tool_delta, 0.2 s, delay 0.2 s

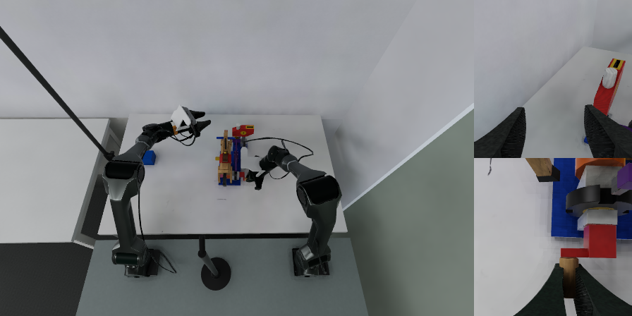R 66 938 437, -43 90 0, 0 0 100, 12. L -123 798 645, 83 23 51, 53 1 -85, 50. Camera 980, 1 87 50, 100 -1 0

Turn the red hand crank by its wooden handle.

R499502500500500500521 L500500500500500500501
